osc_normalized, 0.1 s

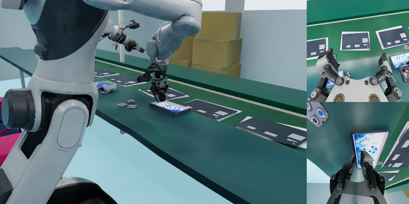R 359 -64 41, 0 0 -100, 100 0 0, 14. L 460 246 239, 82 -12 -56, -15 -99 -1, 121. Camera -422 -1025 428, 58 75 -30, 79 -61 0

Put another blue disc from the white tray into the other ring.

[0.020, -0.022, -0.006, 0.003, 0.003, 0.005, 0.78, 0.000, 0.000, 0.000, 0.000, 0.000, 0.000, -1.00]
